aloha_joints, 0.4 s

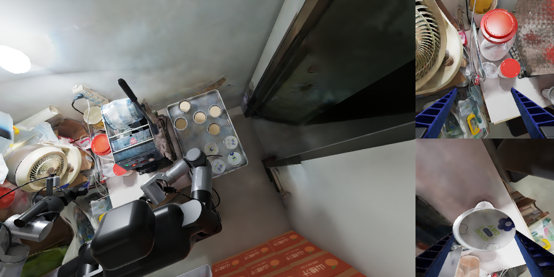R joints -62 -30 76 -131 -47 93 140, 188 16 73, 7 11 -99, -85 52 0, 103. L joints 36 92 60 -137 93 68 65, 337 320 308, 52 -14 -84, -28 -96 -1, 103. Camera 142 -306 1217, 19 -8 -98, -36 -93 0
[0.631, 1.611, 1.040, -2.386, 1.617, 1.192, 1.133, 1.00, -1.075, -0.517, 1.322, -2.282, -0.812, 1.618, 2.447, 1.00]

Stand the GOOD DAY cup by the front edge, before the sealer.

[0.631, 1.611, 1.040, -2.386, 1.617, 1.192, 1.133, 1.00, -0.938, -0.823, 1.365, -2.414, -0.651, 1.184, 2.028, 1.00]
